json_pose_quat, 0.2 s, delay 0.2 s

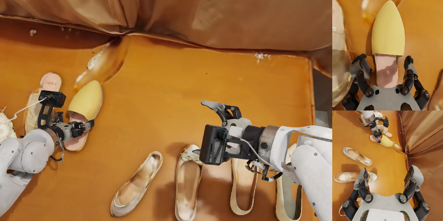R 449 46 287, -8 89 -45, 85 30 44, 107. L 360 402 26, 68 9 -72, 34 -92 21, 95. Camera 225 -7 911, 32 20 -92, 52 -85 0
{"right": {"position": [0.449, 0.046, 0.287], "rotation": [0.284, -0.395, -0.754, -0.441], "gripper": 0.107}, "left": {"position": [0.360, 0.402, 0.026], "rotation": [0.032, 0.906, 0.202, 0.370], "gripper": 0.095}}

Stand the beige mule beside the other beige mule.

{"right": {"gripper": 0.108}, "left": {"position": [0.358, 0.401, 0.061], "rotation": [0.030, 0.905, 0.202, 0.372]}}
